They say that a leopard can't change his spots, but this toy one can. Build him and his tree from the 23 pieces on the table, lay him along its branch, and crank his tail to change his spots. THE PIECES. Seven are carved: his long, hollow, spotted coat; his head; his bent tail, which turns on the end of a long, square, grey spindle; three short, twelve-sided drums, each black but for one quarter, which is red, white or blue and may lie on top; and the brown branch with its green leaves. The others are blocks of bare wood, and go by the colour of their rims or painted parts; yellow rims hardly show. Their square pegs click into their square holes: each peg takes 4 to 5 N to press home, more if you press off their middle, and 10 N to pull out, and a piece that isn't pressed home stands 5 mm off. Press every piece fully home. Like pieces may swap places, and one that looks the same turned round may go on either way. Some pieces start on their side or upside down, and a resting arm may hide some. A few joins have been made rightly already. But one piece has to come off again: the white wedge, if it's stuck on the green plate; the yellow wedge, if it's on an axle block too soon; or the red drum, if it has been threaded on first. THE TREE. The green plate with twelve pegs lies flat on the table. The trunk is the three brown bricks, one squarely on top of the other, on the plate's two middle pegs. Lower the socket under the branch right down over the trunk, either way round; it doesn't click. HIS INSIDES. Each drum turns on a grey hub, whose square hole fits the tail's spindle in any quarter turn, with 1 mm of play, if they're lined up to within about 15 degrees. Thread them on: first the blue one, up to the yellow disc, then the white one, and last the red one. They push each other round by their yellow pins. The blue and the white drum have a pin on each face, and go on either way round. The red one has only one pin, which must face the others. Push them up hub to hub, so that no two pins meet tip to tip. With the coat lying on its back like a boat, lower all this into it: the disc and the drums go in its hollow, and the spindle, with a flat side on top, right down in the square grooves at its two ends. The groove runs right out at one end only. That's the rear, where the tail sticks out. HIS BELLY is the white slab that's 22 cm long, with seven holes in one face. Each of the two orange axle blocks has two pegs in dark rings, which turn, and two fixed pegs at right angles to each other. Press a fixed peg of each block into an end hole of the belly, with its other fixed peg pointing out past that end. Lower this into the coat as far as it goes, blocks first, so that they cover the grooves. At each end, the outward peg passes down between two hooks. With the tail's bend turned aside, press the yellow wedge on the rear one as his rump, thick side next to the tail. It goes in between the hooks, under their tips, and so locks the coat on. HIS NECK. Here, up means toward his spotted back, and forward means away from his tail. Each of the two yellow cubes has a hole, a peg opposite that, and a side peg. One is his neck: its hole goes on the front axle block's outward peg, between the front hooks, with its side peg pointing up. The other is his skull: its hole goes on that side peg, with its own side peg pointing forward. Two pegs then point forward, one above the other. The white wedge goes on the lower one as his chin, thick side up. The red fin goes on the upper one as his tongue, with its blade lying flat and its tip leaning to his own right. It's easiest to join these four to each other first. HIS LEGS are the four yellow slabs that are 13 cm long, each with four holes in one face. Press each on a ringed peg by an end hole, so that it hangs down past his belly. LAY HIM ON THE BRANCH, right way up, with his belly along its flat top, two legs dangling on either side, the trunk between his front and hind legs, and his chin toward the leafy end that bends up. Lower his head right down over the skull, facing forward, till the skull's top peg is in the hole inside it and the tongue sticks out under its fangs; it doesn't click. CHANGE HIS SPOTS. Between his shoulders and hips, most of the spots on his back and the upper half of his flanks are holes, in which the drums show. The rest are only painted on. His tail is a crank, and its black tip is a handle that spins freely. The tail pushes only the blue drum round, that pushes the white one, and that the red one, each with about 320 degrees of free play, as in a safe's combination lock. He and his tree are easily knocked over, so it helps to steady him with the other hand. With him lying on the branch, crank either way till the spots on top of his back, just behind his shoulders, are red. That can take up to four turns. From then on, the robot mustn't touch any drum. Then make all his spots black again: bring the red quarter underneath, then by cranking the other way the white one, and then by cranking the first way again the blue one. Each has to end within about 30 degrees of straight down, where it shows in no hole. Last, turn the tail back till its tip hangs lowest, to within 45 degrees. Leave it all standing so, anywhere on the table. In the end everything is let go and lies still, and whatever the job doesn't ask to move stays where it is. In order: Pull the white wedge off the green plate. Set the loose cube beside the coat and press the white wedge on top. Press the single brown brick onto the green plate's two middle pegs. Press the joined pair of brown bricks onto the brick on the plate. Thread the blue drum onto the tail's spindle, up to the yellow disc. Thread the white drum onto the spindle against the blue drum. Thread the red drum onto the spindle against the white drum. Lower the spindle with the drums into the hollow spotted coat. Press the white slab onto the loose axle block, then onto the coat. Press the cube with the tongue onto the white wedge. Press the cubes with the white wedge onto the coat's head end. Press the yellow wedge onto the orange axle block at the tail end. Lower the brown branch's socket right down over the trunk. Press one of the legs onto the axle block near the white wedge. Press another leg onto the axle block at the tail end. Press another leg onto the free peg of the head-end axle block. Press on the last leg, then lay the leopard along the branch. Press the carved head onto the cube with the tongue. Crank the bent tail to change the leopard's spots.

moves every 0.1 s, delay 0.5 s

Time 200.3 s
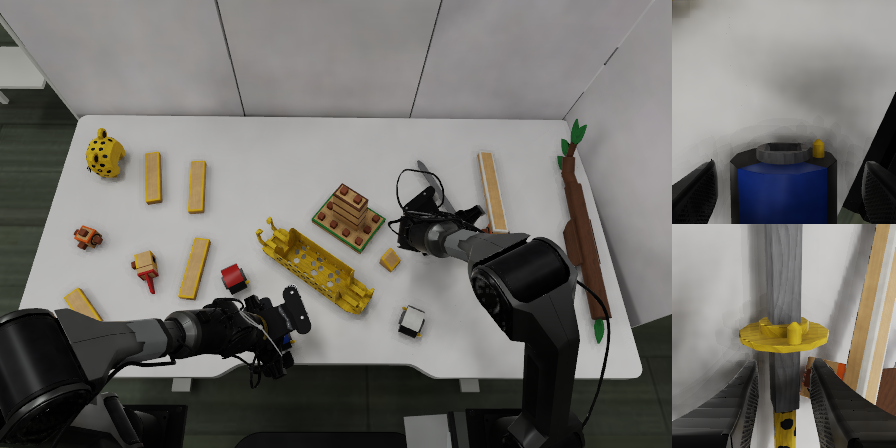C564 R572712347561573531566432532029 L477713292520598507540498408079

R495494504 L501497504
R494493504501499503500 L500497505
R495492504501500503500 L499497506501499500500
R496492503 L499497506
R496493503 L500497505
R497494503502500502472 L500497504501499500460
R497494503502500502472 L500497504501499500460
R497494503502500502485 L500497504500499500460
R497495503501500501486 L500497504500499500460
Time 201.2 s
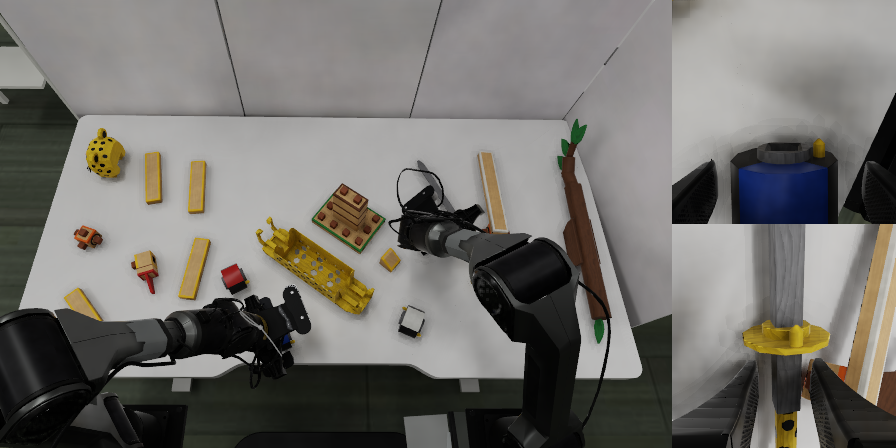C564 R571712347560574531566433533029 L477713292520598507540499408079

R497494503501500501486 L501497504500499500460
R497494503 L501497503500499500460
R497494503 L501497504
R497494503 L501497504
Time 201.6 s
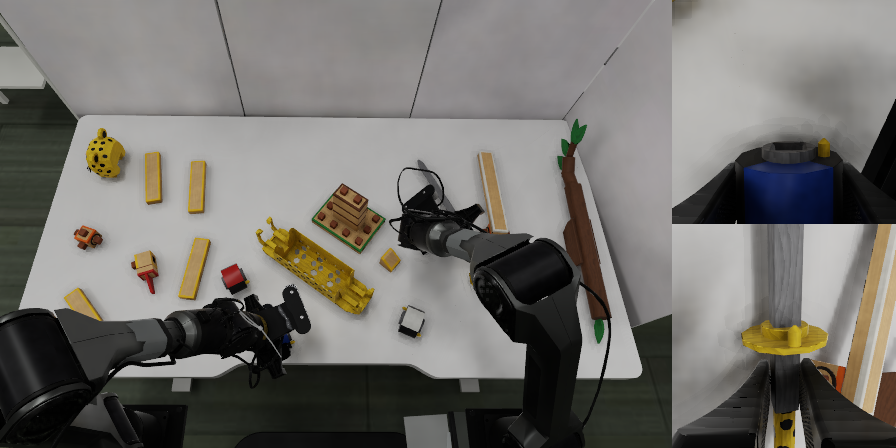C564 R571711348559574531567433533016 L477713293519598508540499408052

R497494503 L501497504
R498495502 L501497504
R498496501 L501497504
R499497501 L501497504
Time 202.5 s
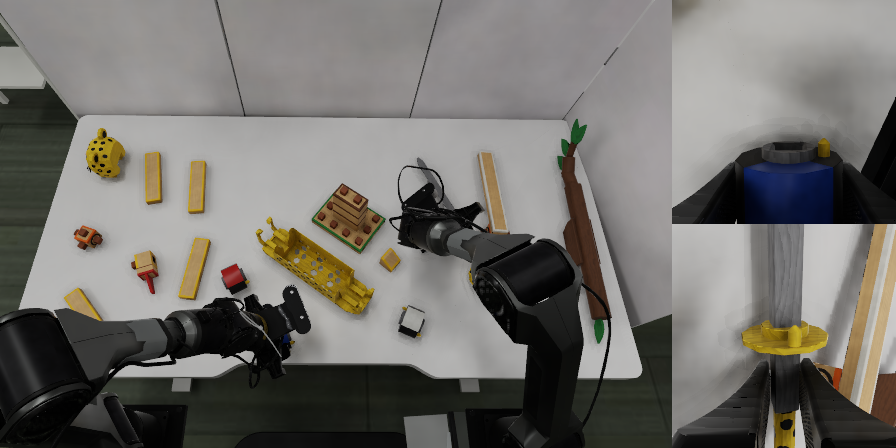C564 R570710348559574532567433532016 L477713293519598507540499408052

hold
hold
hold
hold
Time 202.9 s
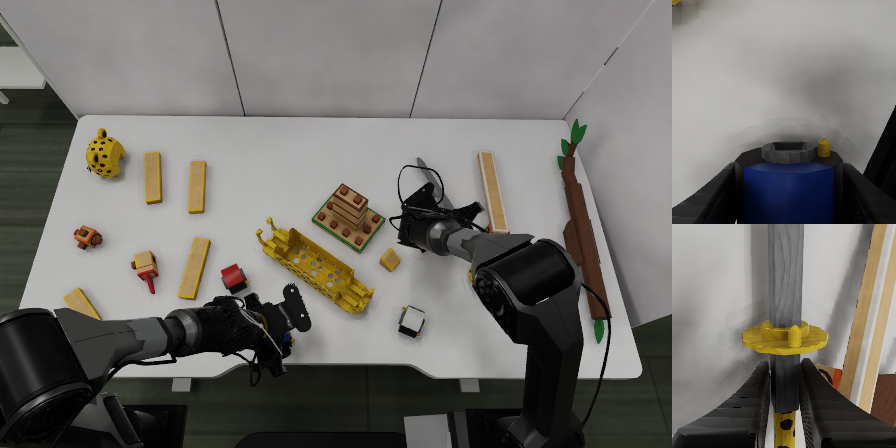C564 R570710348558575532567433532016 L477712293519598507540499408052

R500487499 L499488499500499500490
R500473499 L497476497498500501490
R497464490498501505490 L502468510503502500490
R494462481495501510490 L508465524508505498490
R490470475494501514490 L513470534513507496490
R488479472493500515490 L514475539516508496490
R490488473493500514490 L513481535515508497490
R488491473494499515490 L514480536516508496490
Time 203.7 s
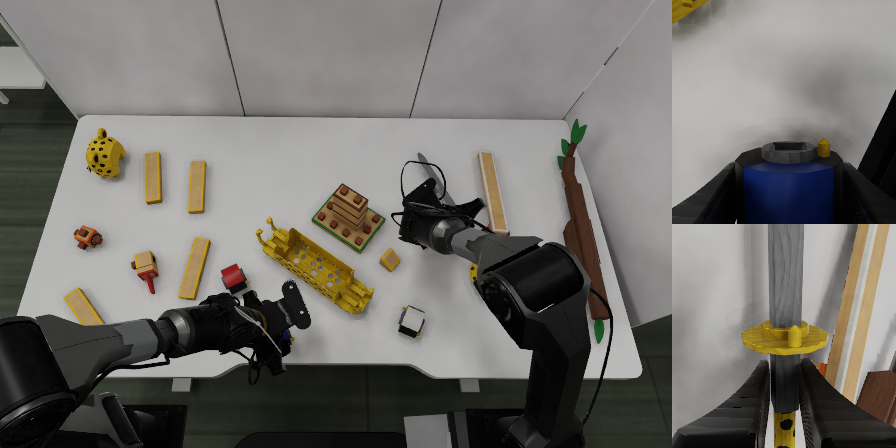C564 R570705348557575532568434532016 L477708293519598507541499409052

R486490474495498516490 L516480538517509495490
R485491478496497515490 L515482535516508495490
R483492478497496515490 L515482534516508496490
R481493477497495516490 L515480535517509496490
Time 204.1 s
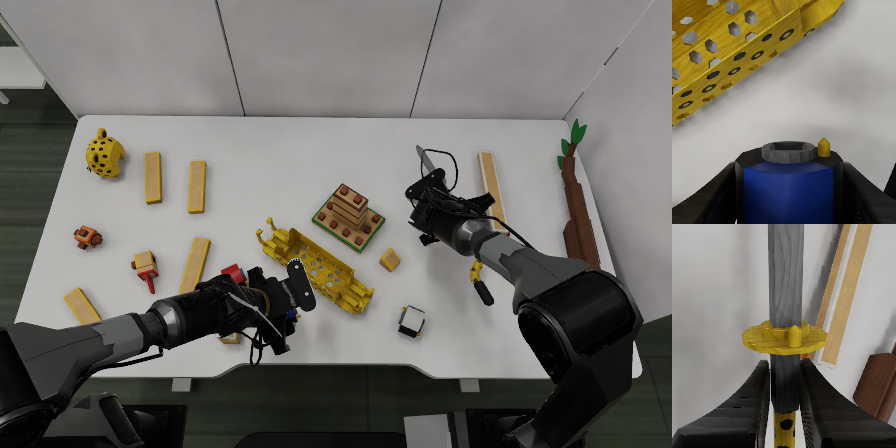C564 R565693342545584529578447534016 L481698303523596518536509407052

R482495480497496515490 L514481532515508497490
R480495480497496516490 L515479532516509497490
R478495478498495517490 L515476533517509497490
R481496481498495515490 L514479529515508497490
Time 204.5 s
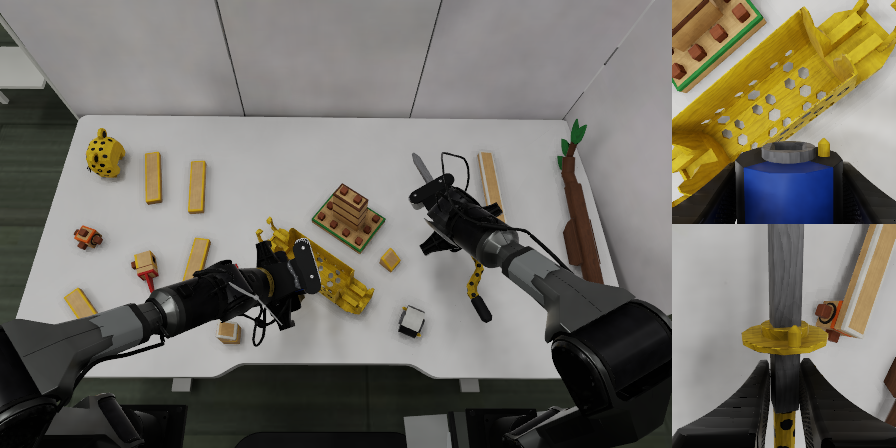C564 R561689334532591525584460536016 L485693314529591530530521407052

R479496481499495516490 L514476528516509497490
R477495480499495517490 L514474529517510497490
R480496483499496515490 L513477525515508498490
R477496482499495516490 L513474526516509498490
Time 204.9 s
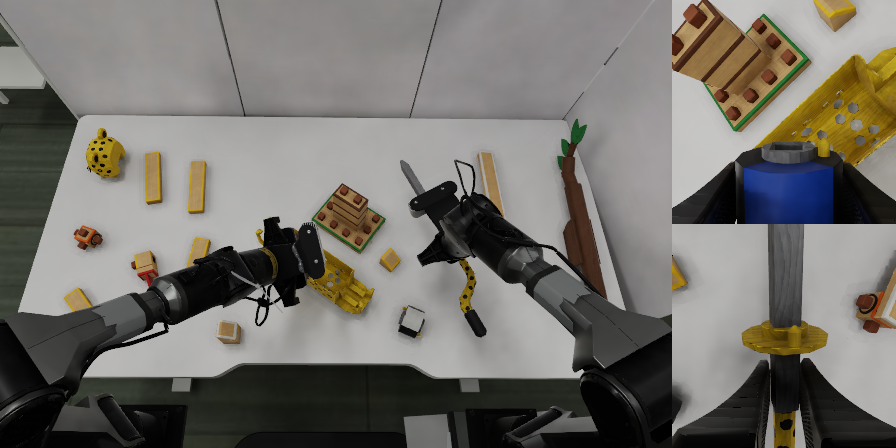C564 R554686326513597522588478541016 L489685326536583543523537410052

R475495480499495518490 L513472527517510498490
R480497484500496515490 L512477522515509498490
R478495485501496516490 L513476523516510499490
R477493484502496517490 L513474525518512499490
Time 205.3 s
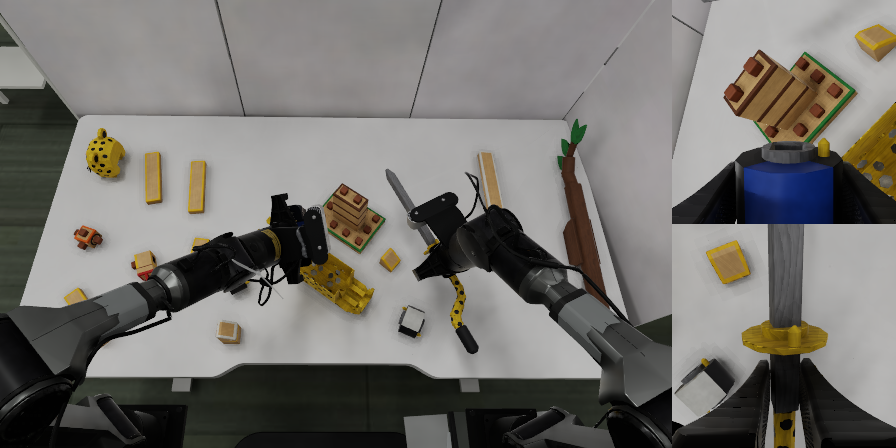C564 R547683319495598520588495546016 L493678335543574553517551415052

R478492485502497517490 L515473527520514500490
R480492488502498515490 L516474525520515500490
R488496495502500510490 L516478522520516501490
R495499500502501505490 L516481520519516502490
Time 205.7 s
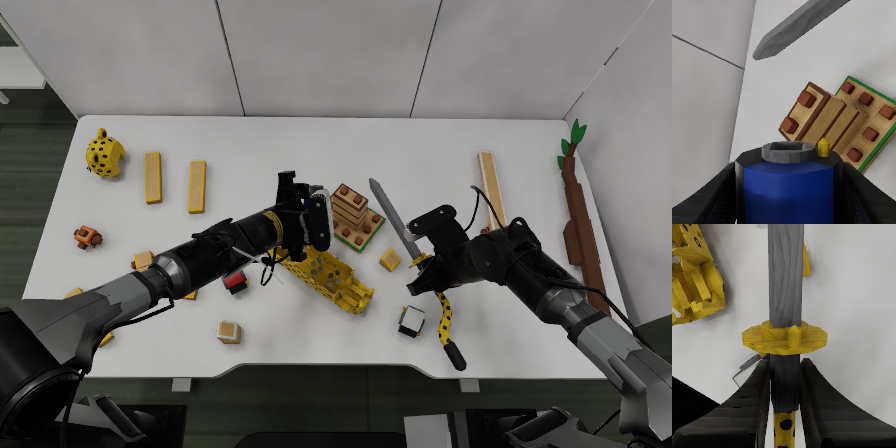C564 R540681312477596518585511551016 L497670343549563560510564424052

R499501503 L515485518519517504490
R500501504 L514488516519518505490
R501501504 L513493512518519505490
R501501504 L512496509518519506490
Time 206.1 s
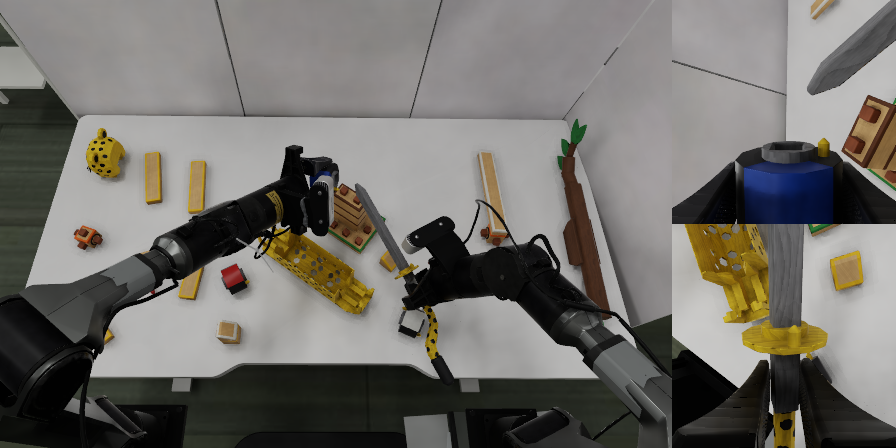C564 R533678306460590517580525555016 L500662352557550565500579439052

R501501504 L511501506517520506490
R500502504 L509504505516520506490
R500502504 L507509502515521507490
R500502503 L505513500514521507490
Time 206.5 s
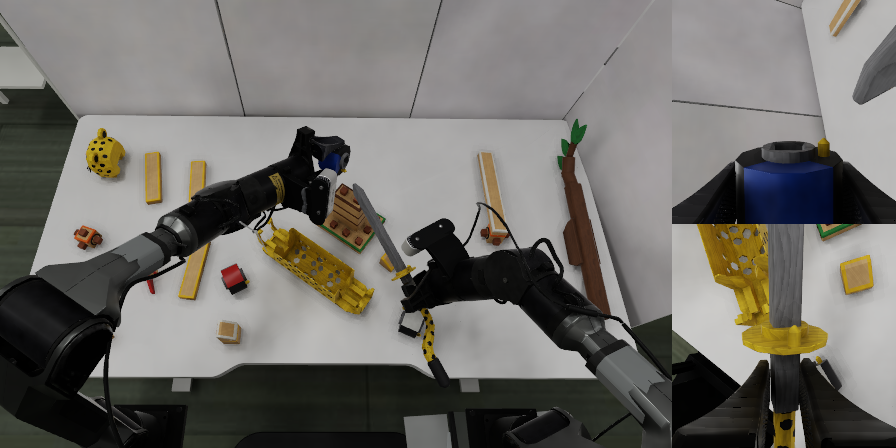C564 R532678306458589517579527555016 L504657358565541564489589455052

R500502502 L502517497512522508490
R500502502 L500519495511521507490
R500501502 L500513495507515505490
R500501502 L502511491505511503490
